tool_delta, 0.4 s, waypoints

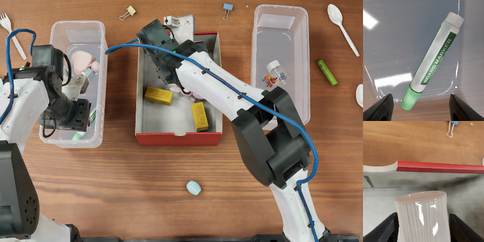R 33 826 443, 30 74 60, 94 -34 -5, 44. L -251 847 266, 7 100 1, 99 -7 -10, 51. Camera 906, 0 95 31, 100 0 0

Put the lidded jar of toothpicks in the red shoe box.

R480495525498495496456 L500499514500499500501
